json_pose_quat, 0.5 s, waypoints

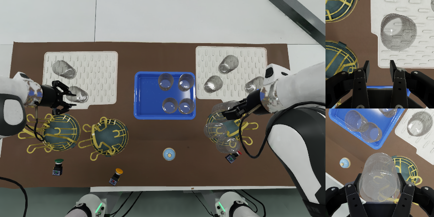R 509 -262 288, -6 24 -97, 51 -83 -24, 68. L 570 386 164, 5 -25 -97, 100 4 4, 40. Camera 449 -1 856, 12 -2 -99, -1 -100 2
{"right": {"position": [0.509, -0.262, 0.288], "rotation": [0.124, -0.956, -0.265, -0.003], "gripper": 0.068}, "left": {"position": [0.570, 0.386, 0.164], "rotation": [0.108, 0.688, 0.714, -0.073], "gripper": 0.040}}

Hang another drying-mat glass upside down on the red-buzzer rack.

{"right": {"position": [0.505, -0.289, 0.291], "rotation": [0.044, -0.954, -0.295, 0.002], "gripper": 0.028}, "left": {"position": [0.574, 0.409, 0.141], "rotation": [0.053, 0.698, 0.714, -0.003]}}
